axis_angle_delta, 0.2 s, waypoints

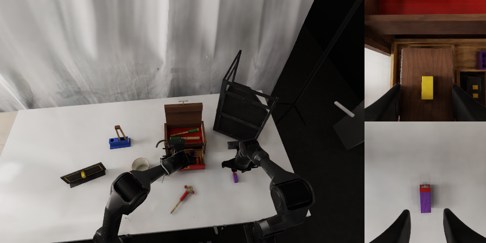R 255 -251 80, 0 0 -100, -1 -100 0, 36. L 346 19 56, 43 4 -90, -3 -100 -6, 54. Camera -121 25 1057, 56 -4 -82, -9 -100 -1

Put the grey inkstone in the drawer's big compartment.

right position: 0.0 0.0 0.0; rotation: 0.42 0.90 0.10 0.1; gripper: 3.7
left position: 0.6 -0.2 0.1; rotation: 0.85 -0.53 -0.01 1.1; gripper: 1.4
